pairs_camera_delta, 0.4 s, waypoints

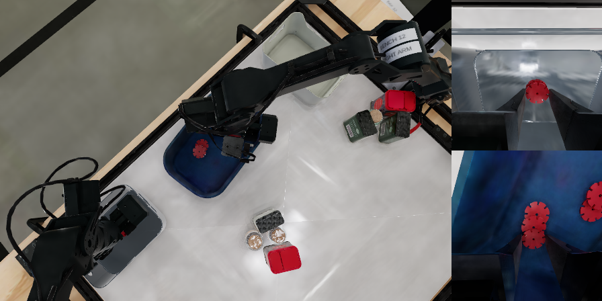R 23 -42 753, 0 24 97, -99 -15 3, 30. L -243 184 712, 0 15 99, 71 -69 10, 31. Camera 755, -1 -15 -99

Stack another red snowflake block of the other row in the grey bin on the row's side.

R: position x=+0 y=-2 z=-12 rotation rx=-0.1 ry=-0.2 rz=+0.2 grip=-10 | L: position x=+0 y=-1 z=-4 rotation rx=+0.3 ry=+0.1 rz=+0.7 grip=+15
